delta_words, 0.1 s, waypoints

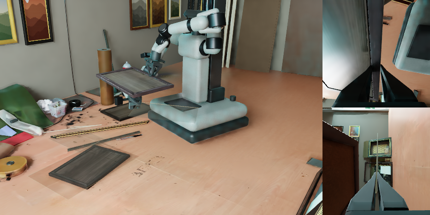R -116 555 1573, 35 -3 -94, -1 100 -4, 3. L -50 436 1713, -19 98 -2, 75 16 64, 20. Camera 883, 0 34 94, 100 0 0

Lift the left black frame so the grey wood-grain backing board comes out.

R right 6 up 4 near 8 tipleft 1 close 3 L near 1 tipaway 0 close 20
